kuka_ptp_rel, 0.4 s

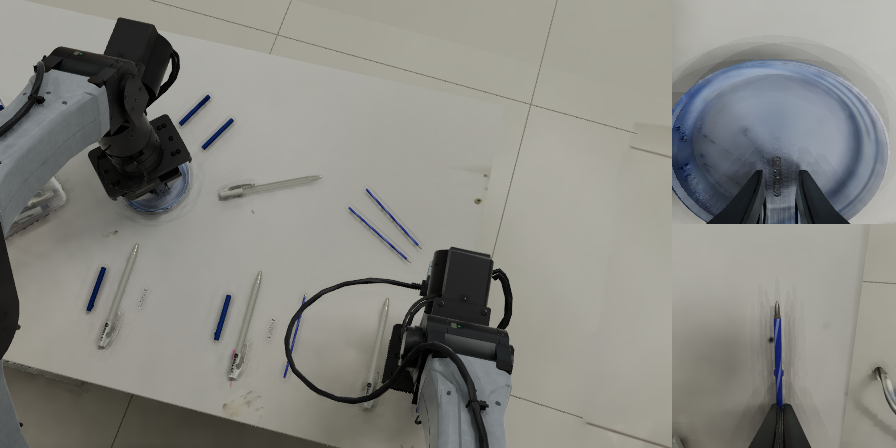R joints 2 88 44 -41 0 2, 247 -185 17, 8 0 -100, -1 -100 0, 2. L joints 0 122 88 -57 0 -44, 396 187 20, 0 0 -100, 68 -73 0, 17. Camera 134 -104 812, 31 7 -95, 22 -97 0

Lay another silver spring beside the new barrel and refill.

R: GRIP(0.0)
L: PTP_REL {A1 0.00, A2 -0.15, A3 -0.40, A4 0.18, A5 0.00, A6 0.00}
L: GRIP(18.3)
